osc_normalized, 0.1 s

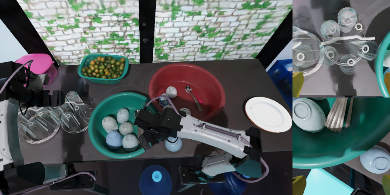R 133 -86 181, 21 12 -97, 52 -85 1, 88. L 270 357 301, 45 0 -89, 2 -100 1, 94. Camera -125 -46 865, 57 -1 -82, -4 -100 -1

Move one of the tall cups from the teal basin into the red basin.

[0.053, 0.167, -0.036, -0.033, 0.051, 0.010, -0.86, 0.000, 0.000, 0.000, 0.000, 0.000, 0.000, -1.00]
